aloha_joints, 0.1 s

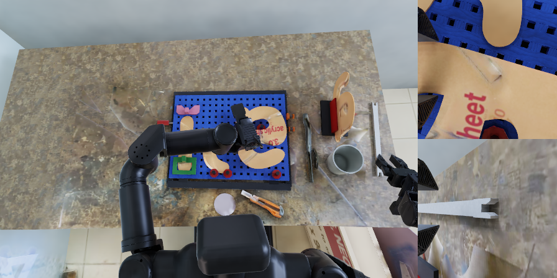R joints 75 -67 -59 -99 103 -23 -6, 366 -640 57, 71 -7 -70, 10 100 0, 43. L joints 87 168 77 -93 177 -7 77, 411 -67 76, 0 0 -100, 26 -96 1, 66. Camera 145 -14 1127, 28 9 -95, 1 -100 -9
[1.519, 2.925, 1.340, -1.620, 3.088, -0.121, 1.343, 0.64, 1.312, -1.163, -1.024, -1.727, 1.796, -0.407, -0.105, 0.42]

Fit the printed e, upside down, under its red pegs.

[1.621, 2.929, 1.383, -1.577, 3.000, -0.093, 1.363, 0.48, 1.312, -1.163, -1.024, -1.727, 1.796, -0.407, -0.105, 0.41]
